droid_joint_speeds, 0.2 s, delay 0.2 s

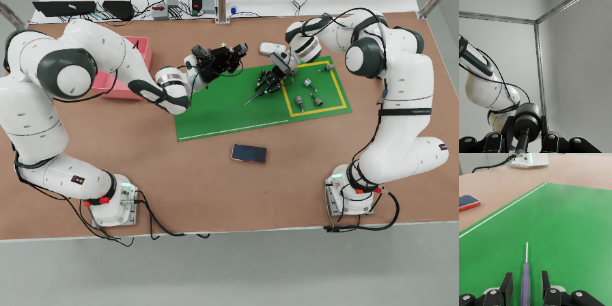R joints 11 53 6 -93 56 102 -146, 472 -163 30, -54 74 -41, 81 59 0, 34. L joints -23 30 -19 -125 -139 84 79, 424 -46 366, 14 -83 55, -9 54 84, 32. Camera -174 26 1018, 31 -2 -95, -4 -100 1

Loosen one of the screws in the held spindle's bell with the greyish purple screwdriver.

[-0.04, -0.73, 0.03, -0.65, 0.40, 0.11, 0.15, 0.33, 0.00, 0.00, 0.00, 0.00, 0.00, 0.00, 0.00, 1.00]
